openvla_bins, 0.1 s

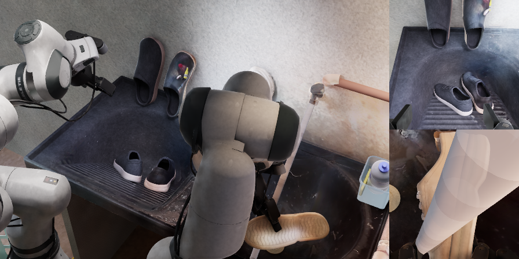R 222 278 1386, 44 89 14, 32 -1 -95, 57. L -273 -115 1391, 28 29 92, 87 32 -37, 89. Camera 1085, 0 -76 -65

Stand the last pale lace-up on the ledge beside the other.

128 128 128 128 128 128 56 128 128 128 128 128 128 254
